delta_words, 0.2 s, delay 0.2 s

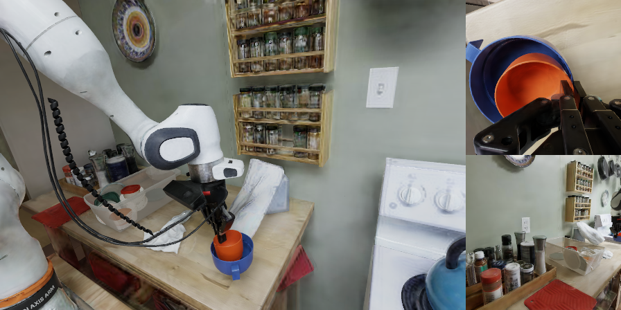R -67 418 514, 7 99 -8, -63 11 77, 7. Camera 518, -3 35 94, 100 8 0

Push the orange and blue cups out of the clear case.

R right 7 down 54 near 1 tipnear 1 ccw 1 close 7
